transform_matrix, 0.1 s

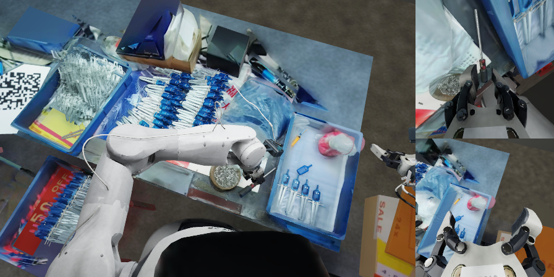R 461 -447 267, 81 14 -58, 17 -99 0, 126. L 338 -98 56, -15 -31 -94, -66 -67 33, 28. Camera 121 35 1001, 34 6 -94, 18 -98 0
right matrix: 0.568 0.168 0.806 0.461 0.095 -0.986 0.138 -0.447 0.818 -0.002 -0.576 0.267; gripper: 0.126
left matrix: 0.734 -0.662 -0.150 0.338 -0.671 -0.674 -0.311 -0.098 0.104 0.329 -0.939 0.056; gripper: 0.028

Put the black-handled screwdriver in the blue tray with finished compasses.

left matrix: 0.736 -0.657 -0.164 0.337 -0.670 -0.674 -0.311 -0.094 0.094 0.339 -0.936 0.050; gripper: 0.027
